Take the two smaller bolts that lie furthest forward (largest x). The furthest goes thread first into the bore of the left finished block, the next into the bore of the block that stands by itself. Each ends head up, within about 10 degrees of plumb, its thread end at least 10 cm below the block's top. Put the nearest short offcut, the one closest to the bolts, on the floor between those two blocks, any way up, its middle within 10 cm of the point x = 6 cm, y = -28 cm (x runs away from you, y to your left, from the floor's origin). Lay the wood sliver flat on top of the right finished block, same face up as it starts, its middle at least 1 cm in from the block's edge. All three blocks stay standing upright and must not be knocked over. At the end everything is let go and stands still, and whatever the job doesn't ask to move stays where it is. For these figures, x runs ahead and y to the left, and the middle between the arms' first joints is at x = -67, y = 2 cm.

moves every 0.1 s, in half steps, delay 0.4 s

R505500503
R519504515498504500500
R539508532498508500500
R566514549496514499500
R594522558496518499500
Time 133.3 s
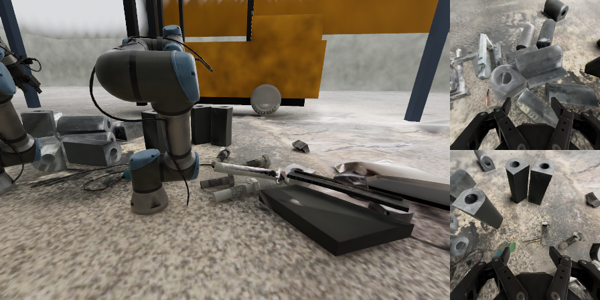C519 R450527532508588546599498487087 L229526560505588548599502487088

R625534564494520499500
R658548565494524501500
R691564556492526501500
R720582539492528503500
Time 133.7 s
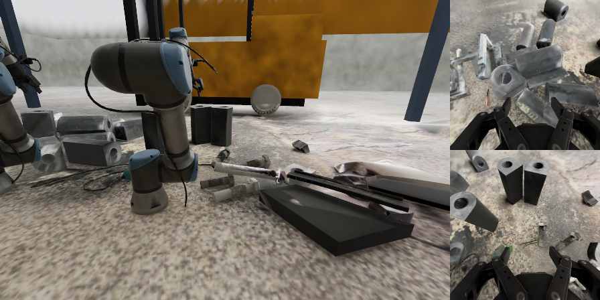C519 R459529538511589544598497481087 L229526560505588548599502487088

R747598513492528503500
R766616482494530503500
R777630445494530503500
R679588452496518503500
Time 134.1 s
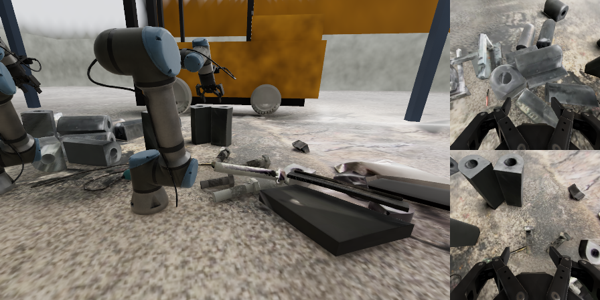C519 R489539549517591538594496467087 L229526560505588548599502487088

R675594429499518504500
R689612400499520504500
R668600408499520504500
R646598395498516502500
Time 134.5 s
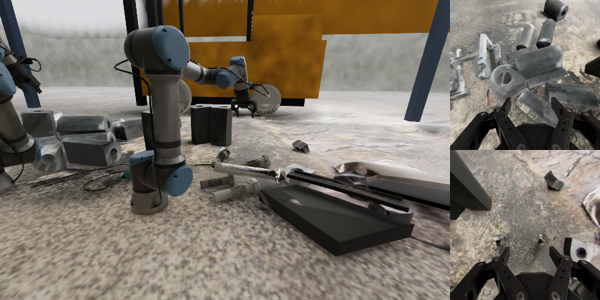C519 R536559544522593531587496450087 L229526560505588548599502487088

R648608370500518502500
R685646318501524504500
R646632328501520504500
R609612350500516502500
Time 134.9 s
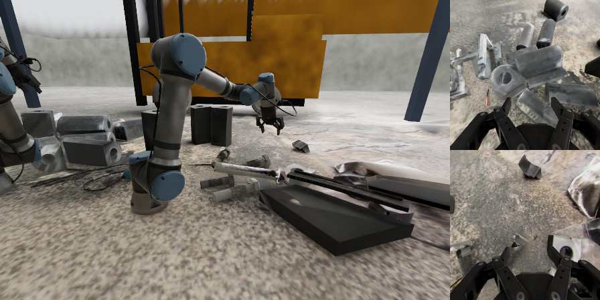C519 R566577529523594527580498441087 L229526560505588548599502487088

R575584383500512502500
R544552429500508502500
R519522469
R505506493
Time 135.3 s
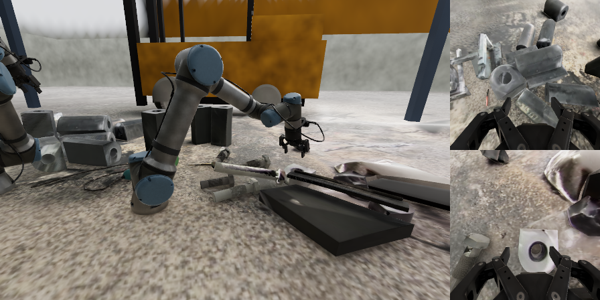C519 R594600500524594524572499431087 L229526560505588548599502487088

hold
hold
hold
R504512501500494500484
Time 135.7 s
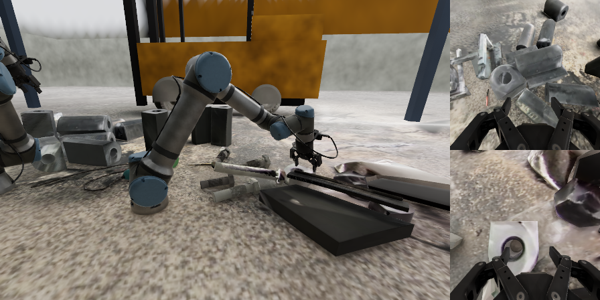C519 R601609487524594523569500428087 L229526560505588548599502487088

R507522505500490500484
R509532507500488500486
R507522505500492500500
R504524501
R500524500
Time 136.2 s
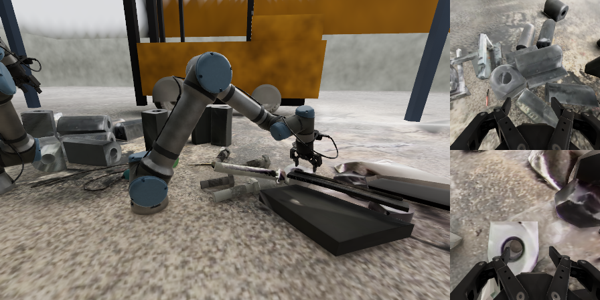C519 R602610487524594524570500429079 L229526560505588548599502487088

R500534500
R498536500
R498536500
R498522500500500500460
